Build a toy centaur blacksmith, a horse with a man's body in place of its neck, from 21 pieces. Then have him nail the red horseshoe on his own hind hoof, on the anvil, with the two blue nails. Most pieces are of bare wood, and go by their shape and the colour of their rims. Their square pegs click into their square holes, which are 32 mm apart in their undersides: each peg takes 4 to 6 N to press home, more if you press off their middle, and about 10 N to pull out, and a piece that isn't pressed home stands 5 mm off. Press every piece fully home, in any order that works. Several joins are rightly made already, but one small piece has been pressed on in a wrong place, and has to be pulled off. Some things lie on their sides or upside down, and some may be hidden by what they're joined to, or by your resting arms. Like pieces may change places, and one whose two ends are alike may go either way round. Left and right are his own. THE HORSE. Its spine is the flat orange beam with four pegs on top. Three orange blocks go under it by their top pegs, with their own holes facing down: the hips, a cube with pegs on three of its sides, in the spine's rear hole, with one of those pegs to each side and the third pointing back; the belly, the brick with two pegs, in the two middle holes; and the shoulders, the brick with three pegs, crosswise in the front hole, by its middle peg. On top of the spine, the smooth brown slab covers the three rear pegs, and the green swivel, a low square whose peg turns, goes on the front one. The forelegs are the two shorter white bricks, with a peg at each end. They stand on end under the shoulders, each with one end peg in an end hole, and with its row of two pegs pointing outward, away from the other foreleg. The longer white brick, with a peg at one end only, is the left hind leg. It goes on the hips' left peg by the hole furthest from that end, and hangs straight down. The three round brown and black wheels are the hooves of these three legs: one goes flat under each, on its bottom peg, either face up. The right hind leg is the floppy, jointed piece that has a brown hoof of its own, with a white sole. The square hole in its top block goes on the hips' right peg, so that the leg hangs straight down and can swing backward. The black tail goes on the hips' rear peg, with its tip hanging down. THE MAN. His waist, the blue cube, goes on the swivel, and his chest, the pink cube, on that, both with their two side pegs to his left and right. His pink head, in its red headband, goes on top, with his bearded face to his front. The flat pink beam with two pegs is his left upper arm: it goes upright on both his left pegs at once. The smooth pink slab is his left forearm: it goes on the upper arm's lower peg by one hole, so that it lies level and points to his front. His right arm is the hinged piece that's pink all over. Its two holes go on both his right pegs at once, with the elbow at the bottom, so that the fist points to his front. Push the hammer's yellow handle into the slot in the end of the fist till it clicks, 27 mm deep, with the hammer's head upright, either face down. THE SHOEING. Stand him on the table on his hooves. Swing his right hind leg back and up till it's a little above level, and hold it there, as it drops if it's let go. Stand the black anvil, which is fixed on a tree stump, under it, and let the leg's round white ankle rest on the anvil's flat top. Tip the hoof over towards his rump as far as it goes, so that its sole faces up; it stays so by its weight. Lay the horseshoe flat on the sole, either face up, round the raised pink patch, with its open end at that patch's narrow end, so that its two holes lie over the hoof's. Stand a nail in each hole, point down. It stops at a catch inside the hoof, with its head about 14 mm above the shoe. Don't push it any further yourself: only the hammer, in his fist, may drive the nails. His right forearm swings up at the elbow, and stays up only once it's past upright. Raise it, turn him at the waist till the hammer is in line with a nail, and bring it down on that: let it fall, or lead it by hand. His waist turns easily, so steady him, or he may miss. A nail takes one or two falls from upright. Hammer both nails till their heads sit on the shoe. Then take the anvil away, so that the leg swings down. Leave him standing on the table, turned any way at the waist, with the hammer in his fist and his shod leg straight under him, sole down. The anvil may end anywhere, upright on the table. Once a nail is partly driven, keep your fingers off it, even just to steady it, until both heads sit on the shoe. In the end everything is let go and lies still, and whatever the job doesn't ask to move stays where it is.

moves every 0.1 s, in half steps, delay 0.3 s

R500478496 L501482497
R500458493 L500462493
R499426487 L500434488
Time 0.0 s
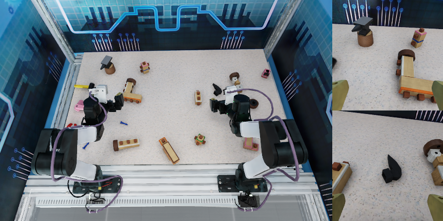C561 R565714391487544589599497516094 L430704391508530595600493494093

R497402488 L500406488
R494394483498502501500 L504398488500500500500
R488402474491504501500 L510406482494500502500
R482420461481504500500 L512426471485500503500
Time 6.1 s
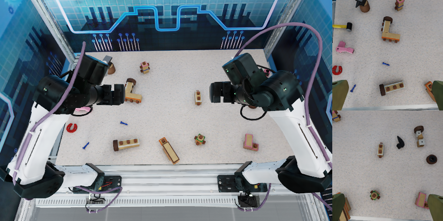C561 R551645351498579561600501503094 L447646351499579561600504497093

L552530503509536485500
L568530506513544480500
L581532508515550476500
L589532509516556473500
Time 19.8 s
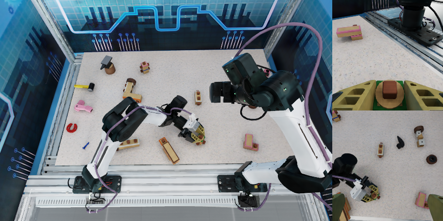C561 R551645351498579561600501503094 L537722336582526450448501415031

L481416529460488519490
L474428526453486523490
R485512495502504503500 L474426522450488522490
R467526490505508504500 L475418521451490520490
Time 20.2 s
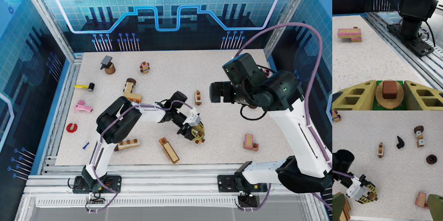C561 R551645351498579561600501503094 L536714337582528450452486414031

R449544487507514507500 L478412521454490517490
R443548489512522511500 L477412520456490516490
R458532498514526515500 L481416515466492510490
R460528500518530517500 L483416514469494508490
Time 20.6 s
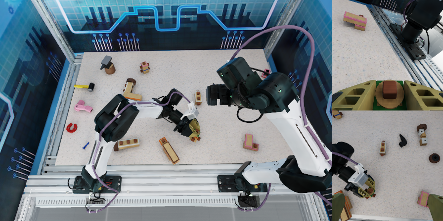C561 R547648350497580560600500504094 L532714341582529450463459417031

R455532500519532519500 L483416514469494508490
R449540495518528517500 L484416515471494507490
R446544497517530515500 L482416516469494508490
R441548497517532515500 L482416516469492508490
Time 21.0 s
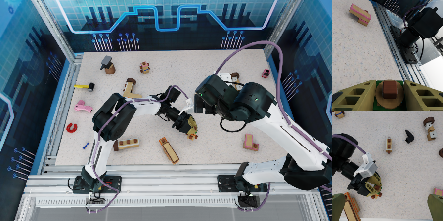C561 R538656347499578563600503498094 L529712343581529449473441424031

R438554497517530515500 L482416516468492506490
R439556494519530514500 L480420513467492507490
R442554495520530516500 L481418515468492506490
R441554493520530516500 L482414516469494508490
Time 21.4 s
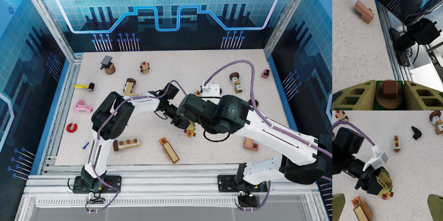C561 R528663343500574567599509489094 L528710345581529449483429432031

R461540499515526512500 L487416513478496502490
R464542504516524511500 L484420512476496503490
R464550507516524511500 L479430509471494507490
R457560504517522508500 L479430511468492509490
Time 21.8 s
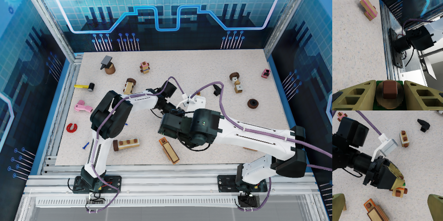C561 R517672340503571571597516480094 L525708348581528449492419442030

R472562523512516504500 L476428515462490510490
R492552539511512502500 L478426517460490511490
R508534542510508501500 L480428513467492507490
R510518534509506499500 L480430513462490510490
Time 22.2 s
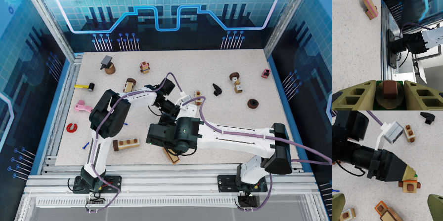C561 R509680340505568574593523472094 L523706349581528449500412452030

R509508521508500495500 L475436513458490515490
R510504512507500493500 L473434517453488519490
R515504512505500490500 L474434519451488517490
R516504511505500490500 L476450511455490515490
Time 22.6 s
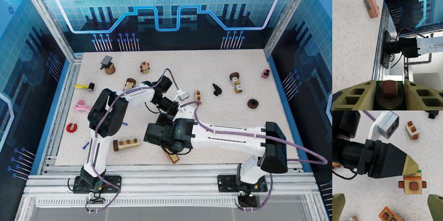C561 R508685343505566575591528468094 L521703352581527449510407466030

R518504510504500488500 L480460506456490514490
R518504510504500488500 L482460505461492513490
R518504510504500488500 L482456509463490512490
R518504510505500490500 L481454512463490509490
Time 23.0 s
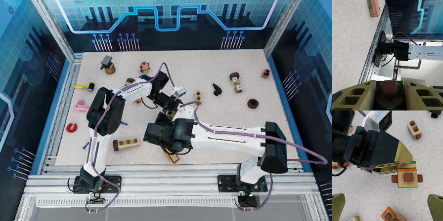C561 R507685344505566575591529469094 L518699355582527449521404482030

R518504510505500490500 L480456513462490510490
R518504510505500490500 L485456510468492506490
R520504509504500488500 L490460506476494503490
R520504509504500488500 L491462501481496500490
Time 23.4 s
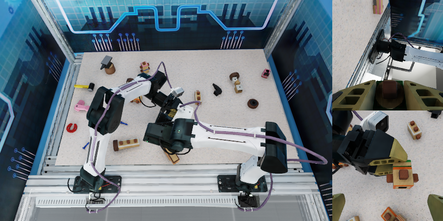C561 R507685344505566575591529469094 L516698356581527449529404495030

R520506509504500488500 L494462502486496497490
R518504510505502490500 L495462503488496496490
R518504510505502490500 L496462505490496495490
R518504510505502490500 L496462505490496495490
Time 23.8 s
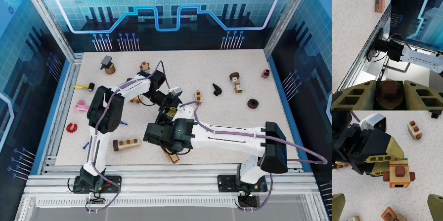C561 R507685344504566575591529469094 L515697357581527448533405502030

R518504510505502490500 L496462505490496495490
R518504510505502490500 L496462505491498494490
R517506508503500491500 L496462505491498494490
R517508508502500489500 L496462505493498493490
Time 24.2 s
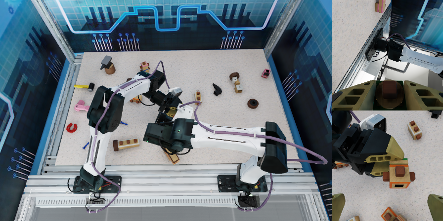C561 R507685344504566575591529469094 L515697357581527448533406504030

R517506508503500491500 L495464503493496493490
R516504506502500492500 L495464503493496493490
R514504507502500492500 L495464503493496493490
R514502507502500492500 L495464503493498493490
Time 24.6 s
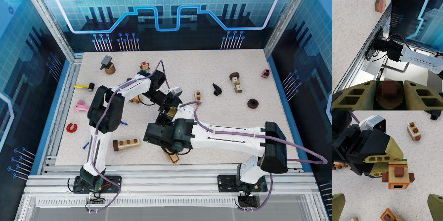C561 R507686344505565576591528469094 L515697357581527448534406504030

R513502506502500492500 L495464503495498492490
R513502506502500492500 L495464503495498492490
R513504506502500492500 L495464503495496492490
R513502506502500492500 L495464503493496493490
